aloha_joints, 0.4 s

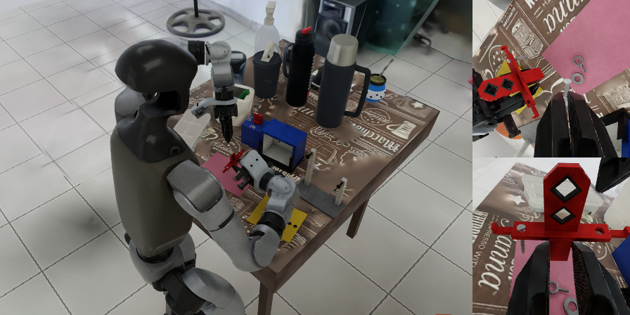R joints -24 -32 25 1 20 -15 68, 210 7 96, -10 98 -18, 94 15 30, 14. L joints -109 57 -92 16 32 -83 -16, 226 71 134, -20 -38 -90, 48 77 -43, 2. Camera -240 -574 864, 43 56 -71, 79 -61 0
[-1.902, 0.996, -1.613, 0.286, 0.560, -1.455, -0.276, 0.02, -0.422, -0.566, 0.429, 0.025, 0.346, -0.265, 1.190, 0.17]

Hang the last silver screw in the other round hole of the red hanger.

[-2.036, 0.930, -2.009, 0.472, 0.090, -1.464, -0.301, 0.00, -0.422, -0.566, 0.429, 0.025, 0.346, -0.265, 1.190, 0.00]
